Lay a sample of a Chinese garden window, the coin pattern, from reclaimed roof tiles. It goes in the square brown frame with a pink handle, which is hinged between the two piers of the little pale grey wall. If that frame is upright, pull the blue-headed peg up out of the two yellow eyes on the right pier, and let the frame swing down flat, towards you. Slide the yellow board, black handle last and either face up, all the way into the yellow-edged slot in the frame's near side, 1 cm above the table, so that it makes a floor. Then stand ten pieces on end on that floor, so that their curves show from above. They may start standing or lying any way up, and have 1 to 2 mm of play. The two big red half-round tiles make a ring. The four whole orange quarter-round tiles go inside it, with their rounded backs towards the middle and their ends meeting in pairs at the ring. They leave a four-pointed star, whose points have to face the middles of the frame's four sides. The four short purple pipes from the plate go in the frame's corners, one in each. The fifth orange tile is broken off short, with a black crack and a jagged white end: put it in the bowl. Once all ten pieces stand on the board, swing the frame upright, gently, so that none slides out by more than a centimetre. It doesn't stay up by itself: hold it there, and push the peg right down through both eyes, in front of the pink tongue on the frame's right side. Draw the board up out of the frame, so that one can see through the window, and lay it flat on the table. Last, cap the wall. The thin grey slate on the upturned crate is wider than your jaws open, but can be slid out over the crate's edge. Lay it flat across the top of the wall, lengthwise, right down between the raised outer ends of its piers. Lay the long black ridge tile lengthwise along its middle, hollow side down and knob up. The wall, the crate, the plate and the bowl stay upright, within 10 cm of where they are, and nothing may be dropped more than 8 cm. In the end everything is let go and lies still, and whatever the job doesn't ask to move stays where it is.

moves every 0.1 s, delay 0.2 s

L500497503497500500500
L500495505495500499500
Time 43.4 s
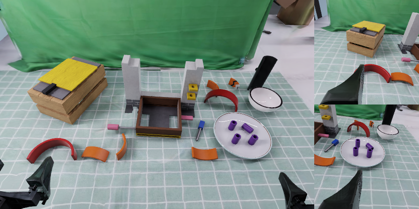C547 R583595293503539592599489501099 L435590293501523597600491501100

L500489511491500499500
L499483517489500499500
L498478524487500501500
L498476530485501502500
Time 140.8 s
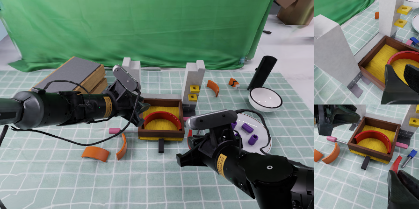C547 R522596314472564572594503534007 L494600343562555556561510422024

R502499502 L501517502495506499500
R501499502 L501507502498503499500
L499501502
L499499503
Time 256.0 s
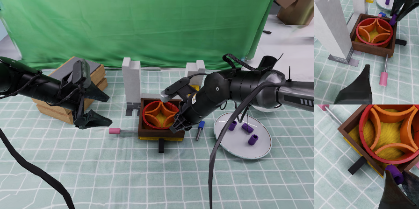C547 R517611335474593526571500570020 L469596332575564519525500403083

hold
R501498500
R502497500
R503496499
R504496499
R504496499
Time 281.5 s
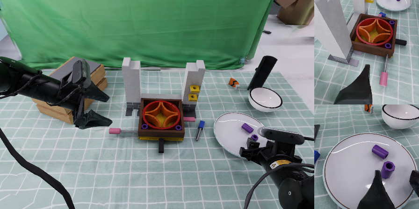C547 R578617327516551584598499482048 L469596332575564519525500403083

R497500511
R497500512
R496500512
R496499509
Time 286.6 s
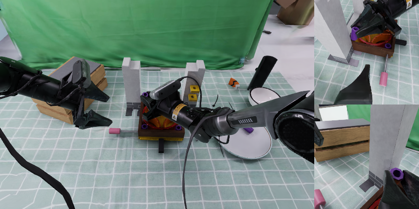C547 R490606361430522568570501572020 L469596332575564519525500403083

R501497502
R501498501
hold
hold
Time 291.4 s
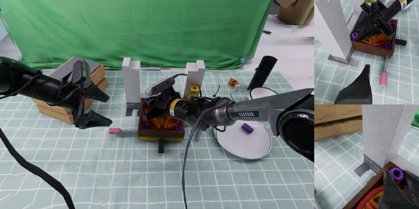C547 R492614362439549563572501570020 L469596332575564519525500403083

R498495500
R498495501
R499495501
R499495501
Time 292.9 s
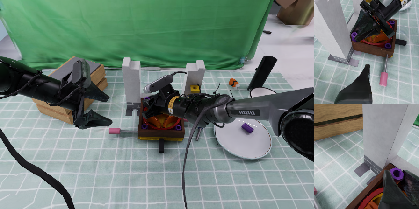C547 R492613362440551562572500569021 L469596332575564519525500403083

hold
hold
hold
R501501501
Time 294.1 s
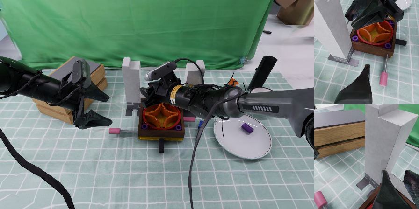C547 R491597363437541566571498570028 L469596332575564519525500403083

R525458463498501500500
R534460458497503499500
R552478472491513502500
R568494490485522505500
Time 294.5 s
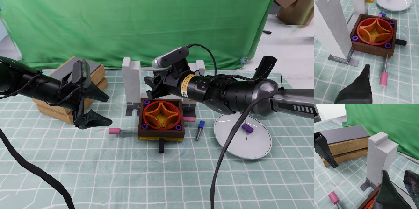C547 R496581355436537567572499570028 L469596332575564519525500403083

R573513507481528507500
R571523514480530508500
R562528514481528508504
R556528511482527508500
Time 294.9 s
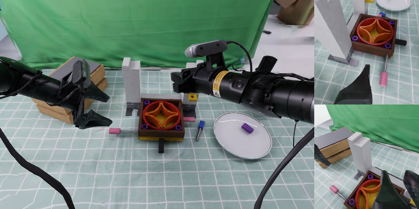C547 R513575351446541573583510555028 L469596332575564519525500403083

R551527507483525509500
R549527505484524509500
R548527502484524510500
R548528499483524511500
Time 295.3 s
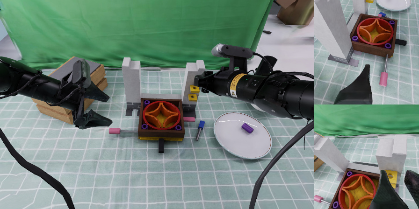C547 R534584356466552578594527523032 L469596332575564519525500403083

R548530495482525512500
R549532491481526512500
R551536486479528515500
R551538482478530517500
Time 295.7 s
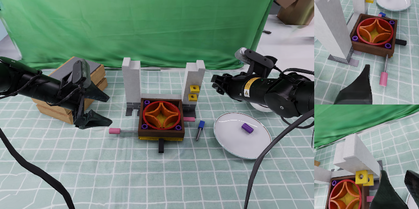C547 R548589357478560577592539496032 L469596332575564519525500403083

R548539476477531519500
R544539473477531520500
R537538470478531522500
R532536468478532524500
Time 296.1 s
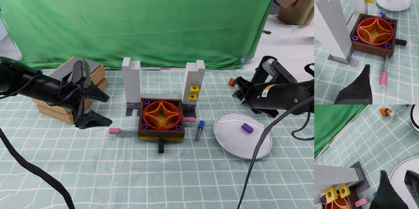C547 R566599354491572569576550458032 L469596332575564519525500403083

R525534468479531525500
R520531468480530526500
R514528469482529527500
R509525470483528528500
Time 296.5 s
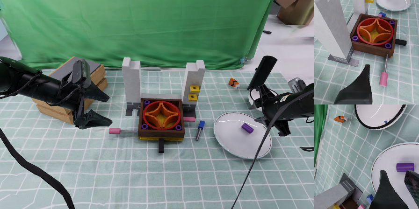C547 R580608344494584554537552423032 L469596332575564519525500403083

R504521474485527528500
R500518476486526528500
R497514480488526528500
R495511483489525529500
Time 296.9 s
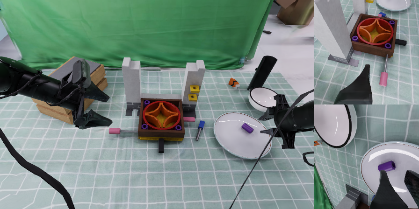C547 R585614337486588545496545411032 L469596332575564519525500403083

R494507488491524530500
R493505491492524530500
R493501496494525532500
R493499500496526534500
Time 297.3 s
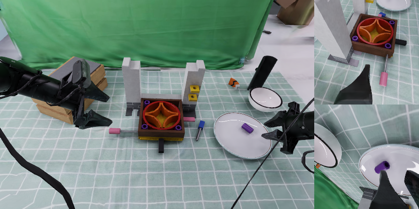C547 R586615333474586544459532415032 L469596332575564519525500403083

R494499506498525533500
R494500511499524531500
R489508513499515522500
R485515513499507513500
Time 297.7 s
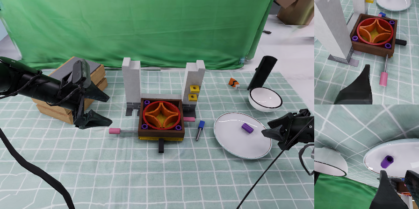C547 R586614334463577552428511432032 L469596332575564519525500403083

R486514507499501507500
R489510502499499504500
R492506499499499503500
R493505499499499503500
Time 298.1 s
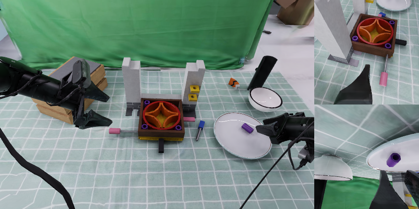C547 R584617338459572557420502440032 L469596332575564519525500403083

R493505498499499503500
R493506498498499503500
R494504498499499503500
R495502498
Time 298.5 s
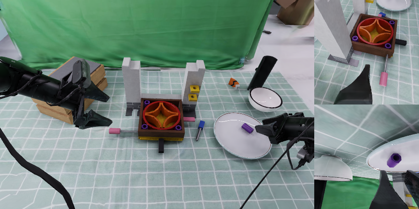C547 R584617338459571557420502440032 L469596332575564519525500403083

R496500499
R497499499
hold
hold
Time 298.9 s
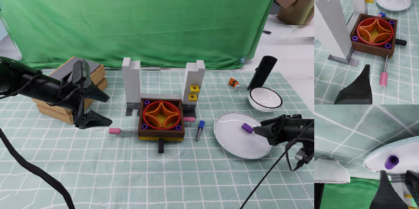C547 R583618338458571556420500440032 L469596332575564519525500403083

hold
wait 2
R496505504
R492509508
R491510509
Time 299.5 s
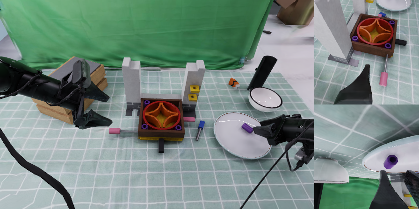C547 R582618338457571556420499439032 L469596332575564519525500403083

R495509509
R498508509
R500508509
R502505508
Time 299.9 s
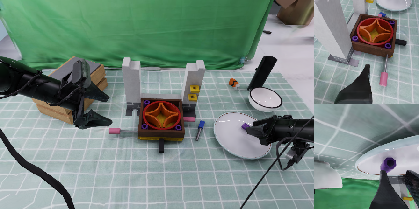C547 R578621339455570555421497438032 L469596332575564519525500403083

R502505508
R501505508
R501505509
R501504509
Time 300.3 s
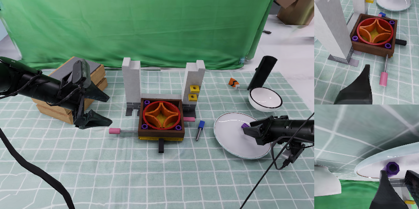C547 R577623341455570555421497439032 L469596332575564519525500403083

R503502507
R504501506
R504500505
R504500504
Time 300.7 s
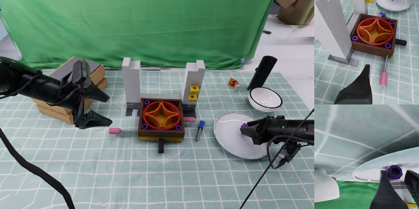C547 R576625342455571555421497439032 L469596332575564519525500403083

R505499504501500497468
R505499504501500497468
R504499503500500498482
R502500502500500499482
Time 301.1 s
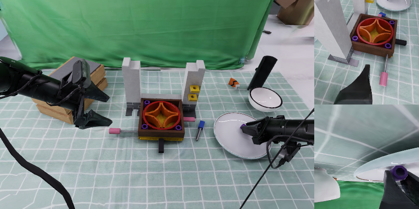C547 R576625342456571555421498439019 L469596332575564519525500403083

R501500500500500499482
hold
hold
hold
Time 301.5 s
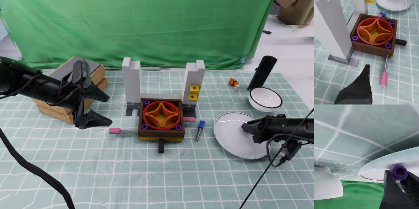C547 R577624343457571556421500439019 L469596332575564519525500403083

hold
R499488500
R500477500
R494469492500491494490
R487467484501483487490
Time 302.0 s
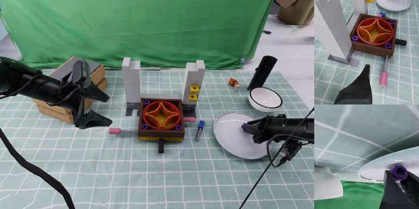C547 R577624343457572555421499439019 L469596332575564519525500403083

R485472475501475480490
R487478470501472475490
R494485472503472472490
R499491475506472470490
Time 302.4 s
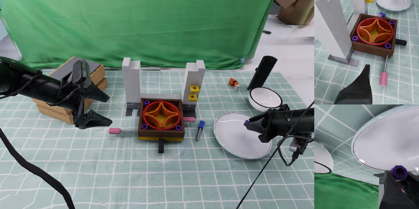C547 R574614338459578548435512425019 L469596332575564519525500403083

R503495480509473470490
R505498483511473469490
R505498487513472470490
R504497490515471470490
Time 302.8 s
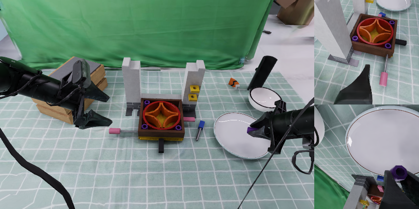C547 R573611330471586541469532411019 L469596332575564519525500403083

R503496493516470471490
R501495494516469472490
R499494496516469472490
R496493497517469473490
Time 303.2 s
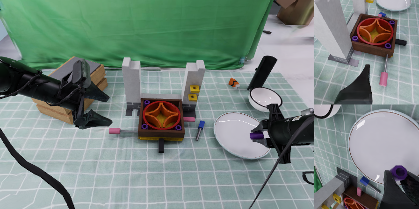C547 R574611326484587547512549414019 L469596332575564519525500403083

R494492497518469474490
R492491498518468474490
R489491498518467474490
R486491498518467474490
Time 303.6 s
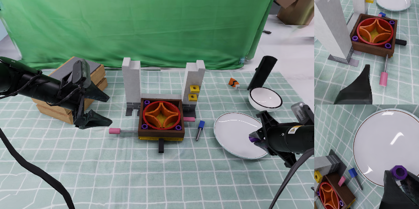C547 R572609324489582557554553434019 L469596332575564519525500403083

R483492496518467475490
R481493496518467476490
R477496494517466477490
R474498494516465477490
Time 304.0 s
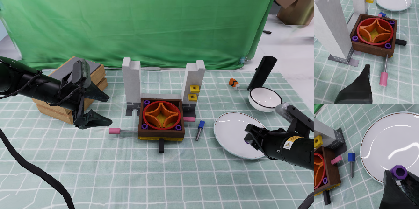C547 R567608323488575565582544465019 L469596332575564519525500403083

R471504492513464478490
R468510490511464479490
R469516488507466482490
R471521487505469484490
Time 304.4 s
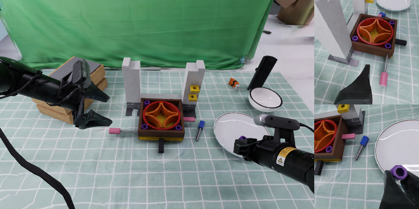C547 R557609319477569569597521511019 L469596332575564519525500403083

R476522488503475488490
R480522489503480492490
R487520493502487495490
R493518497502493497490
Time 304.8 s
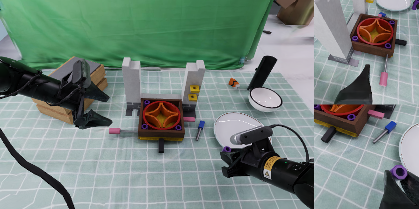C547 R548616315467571563590505542019 L469596332575564519525500403083

R497511500502497499490
R500504501
hold
hold
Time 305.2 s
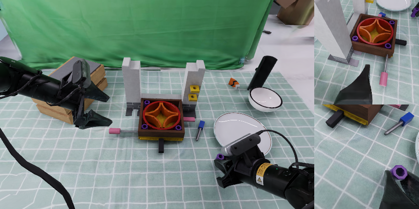C547 R546621313464572560586501551019 L469596332575564519525500403083

hold
R499503500
R499505501
R499506501
